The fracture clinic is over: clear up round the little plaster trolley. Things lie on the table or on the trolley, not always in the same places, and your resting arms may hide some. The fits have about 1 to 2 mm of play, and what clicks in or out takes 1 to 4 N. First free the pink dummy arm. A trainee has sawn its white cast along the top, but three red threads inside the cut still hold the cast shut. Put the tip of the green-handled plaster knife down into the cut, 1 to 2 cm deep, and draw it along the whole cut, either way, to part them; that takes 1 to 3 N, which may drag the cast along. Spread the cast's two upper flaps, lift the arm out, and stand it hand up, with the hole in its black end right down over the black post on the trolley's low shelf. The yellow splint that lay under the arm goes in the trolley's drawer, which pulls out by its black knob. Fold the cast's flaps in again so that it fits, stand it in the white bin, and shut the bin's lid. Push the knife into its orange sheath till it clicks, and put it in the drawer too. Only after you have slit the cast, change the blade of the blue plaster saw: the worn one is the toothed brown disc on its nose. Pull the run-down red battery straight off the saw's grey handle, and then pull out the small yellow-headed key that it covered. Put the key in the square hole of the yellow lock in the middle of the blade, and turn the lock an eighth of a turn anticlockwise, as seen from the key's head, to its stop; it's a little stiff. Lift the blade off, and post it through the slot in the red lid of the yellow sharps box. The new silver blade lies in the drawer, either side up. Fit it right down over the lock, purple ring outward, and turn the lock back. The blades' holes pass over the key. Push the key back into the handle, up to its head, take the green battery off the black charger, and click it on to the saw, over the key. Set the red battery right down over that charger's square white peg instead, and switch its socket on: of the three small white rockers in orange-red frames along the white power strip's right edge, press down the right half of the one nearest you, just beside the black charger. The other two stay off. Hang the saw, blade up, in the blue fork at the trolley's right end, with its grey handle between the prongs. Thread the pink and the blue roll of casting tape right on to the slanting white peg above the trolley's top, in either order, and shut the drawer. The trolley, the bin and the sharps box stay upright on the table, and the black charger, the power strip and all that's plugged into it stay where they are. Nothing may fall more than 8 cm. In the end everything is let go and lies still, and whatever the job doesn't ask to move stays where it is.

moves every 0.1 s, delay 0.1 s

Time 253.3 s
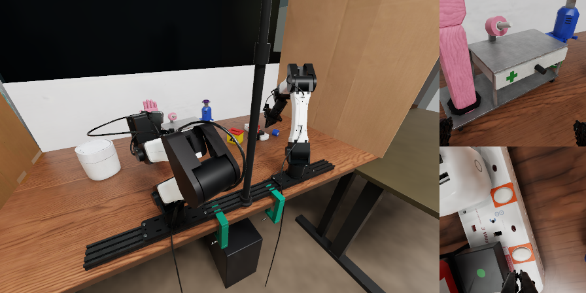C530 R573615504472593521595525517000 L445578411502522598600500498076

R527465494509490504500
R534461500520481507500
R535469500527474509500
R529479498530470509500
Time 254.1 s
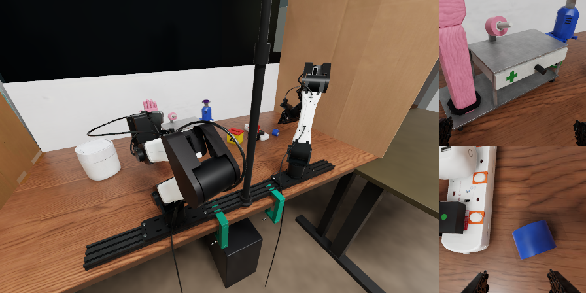C530 R596607501451577541581522554044 L445578411502522598600500498076

R512526491531478502528
R506526490525482502510
R498515492516487502500
R495507494509492502500
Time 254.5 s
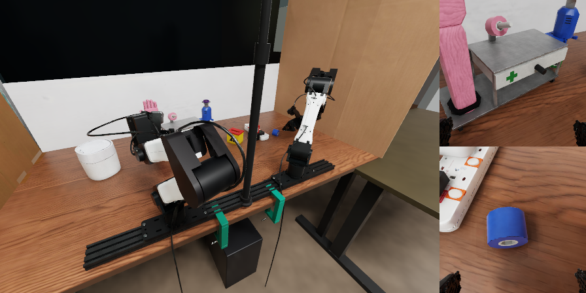C530 R603614500442563552569504572076 L445578411502522598600500498076

R485510501505495502500
R478517507502497502500
R478518503499498503500
R480516497495498505500
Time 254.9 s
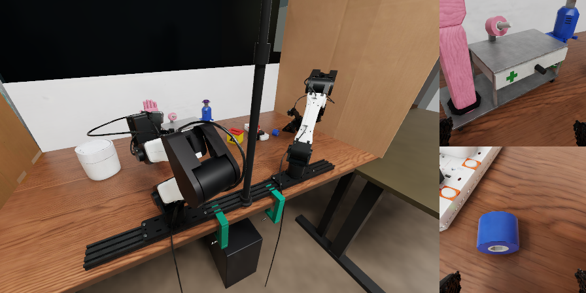C530 R602615503441558556566494575076 L445578411502522598600500498076

R488511494496499505500
R491509495497500504500
R491508495497500504500
R491507495497499503500
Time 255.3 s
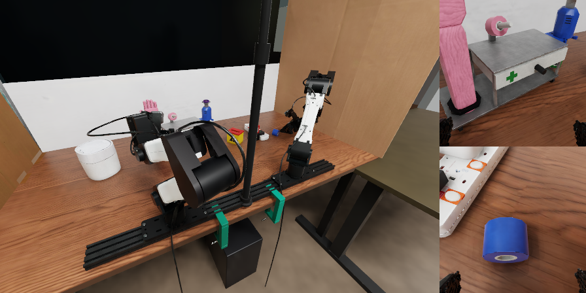C530 R600617503440558554565496576076 L445578411502522598600500498076

R493506495497500503500
R494505497
R495503498
R498501500
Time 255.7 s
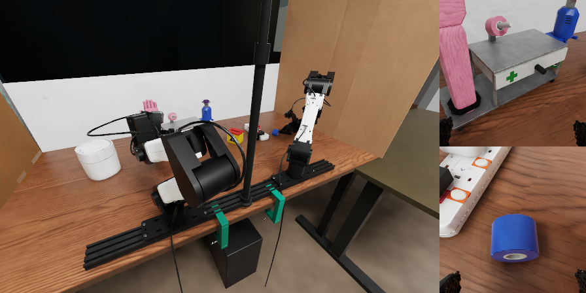C530 R599618501438558553565500576076 L445578411502522598600500498076

hold
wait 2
R494506506
R487512511
R482516512
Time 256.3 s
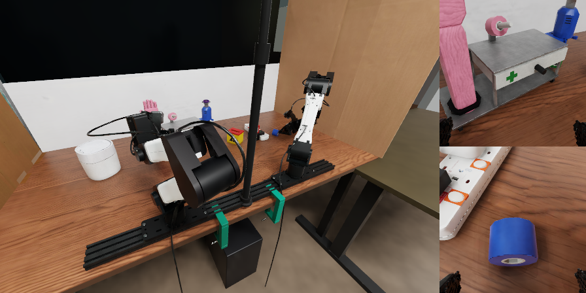C530 R598619503438557554565498576076 L445578411502522598600500498076

R481518510497500501500
R487516509497502501500
R490514508497502500500
R496510504496502500500
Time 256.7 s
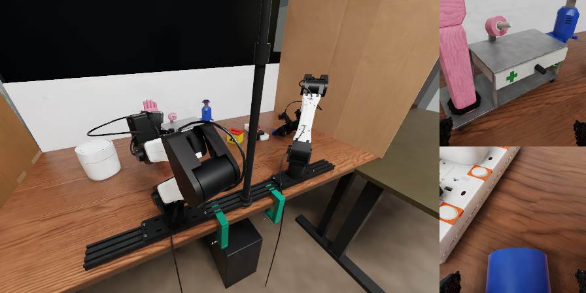C530 R591624507437556553563498577076 L445578411502522598600500498076

R500506501496502499500
R503503501498502498500
R504501502
R503501501
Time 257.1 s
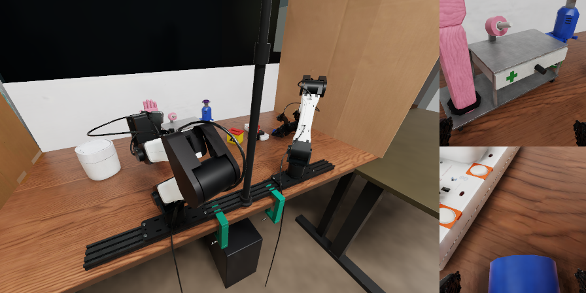C530 R590626508436557552564501577076 L445578411502522598600500498076

R503501501
R503500501
R502499501
R501499501
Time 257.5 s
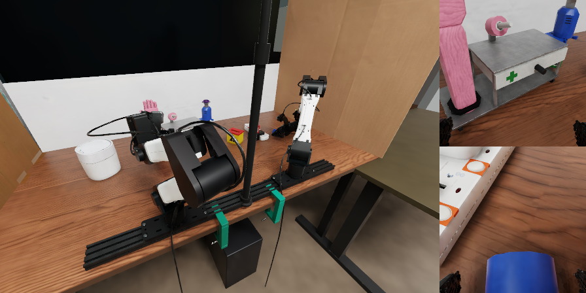C530 R590626508438558552565500576076 L445578411502522598600500498076

R501498501
R500498501
R500498501
R500498501
R500498501
R500498501
R500498501
R500498501
R500498501
R500498501
R500498501
R500498501
R500498501
R500498501
R500498501
R500498501
R500498501500500500460
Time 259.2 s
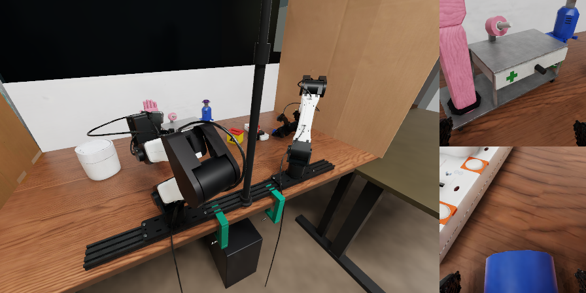C530 R590626508438558552565500576076 L445578411502522598600500498076

R501498501501500500460
R501498501501500500479
R501498501501500500493
R501498501500500500493
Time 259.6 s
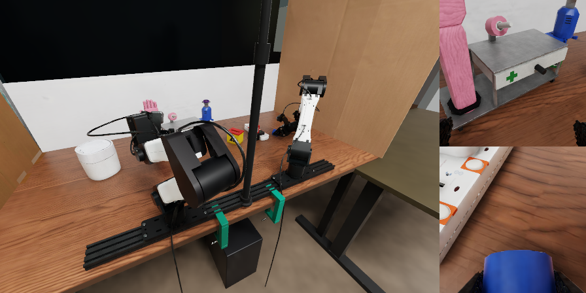C530 R590626508438558552565500576042 L445578411502522598600500498076

R500498501500500500493
R501479501
R501460500
R489442493500501500490
